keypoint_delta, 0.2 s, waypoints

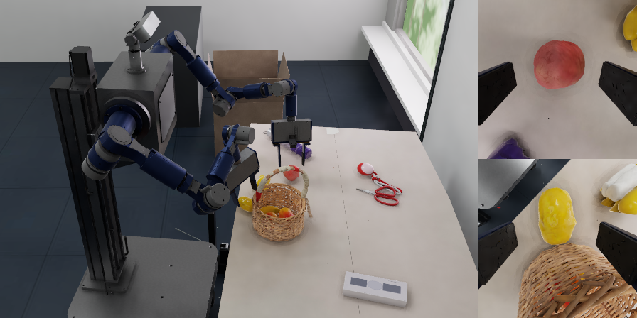R 24 1211 1542, 20 97 17, 72 -26 65, 83. L 207 1219 1756, 3 95 -30, -100 1 -9, 86. Camera 1290, 0 56 83, 100 0 0

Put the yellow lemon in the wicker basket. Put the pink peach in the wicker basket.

R502511501495502499503500504 L500500500495500501504500500
